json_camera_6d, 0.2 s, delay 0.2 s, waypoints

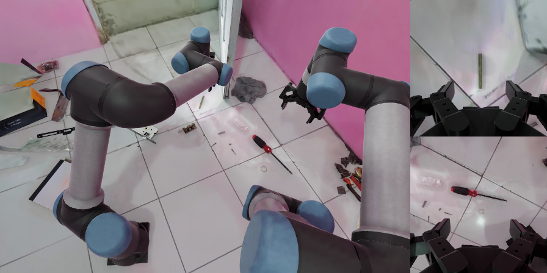R 309 -77 793, -2 52 85, 78 55 -32, 85. L -19 -235 1128, 0 52 85, 97 21 -13, 75. Camera 956, 0 -51 -86
{"right": {"position": [0.309, -0.077, 0.793], "rotation": [0.629, -0.658, 0.413, 0.777, 0.545, -0.315], "gripper": 0.085}, "left": {"position": [-0.019, -0.235, 1.128], "rotation": [0.249, -0.826, 0.506, 0.968, 0.213, -0.128], "gripper": 0.075}}

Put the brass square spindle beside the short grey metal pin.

{"right": {"position": [0.309, -0.077, 0.794], "rotation": [0.629, -0.658, 0.413, 0.777, 0.545, -0.315], "gripper": 0.085}, "left": {"position": [-0.018, -0.185, 1.203], "rotation": [0.249, -0.828, 0.503, 0.969, 0.213, -0.129], "gripper": 0.075}}
